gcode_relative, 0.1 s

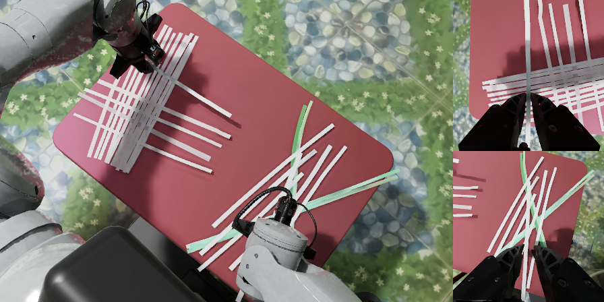R 234 6 89, 28 10 -95, 33 -94 0, 19. L 329 430 66, 13 -15 -98, -99 -12 -11, 6. Camera 98 1 1040, 20 18 -96, 68 -74 0

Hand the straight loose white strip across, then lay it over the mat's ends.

T1 G91 G1 X-5.3 Y-5.7 Z-11.8 A0.2 B0.1 C-2.5 S20.3
T2 G91 G1 X-6.9 Y10.2 Z-4.4 A0.2 B-0.1 C2.9 S0.0
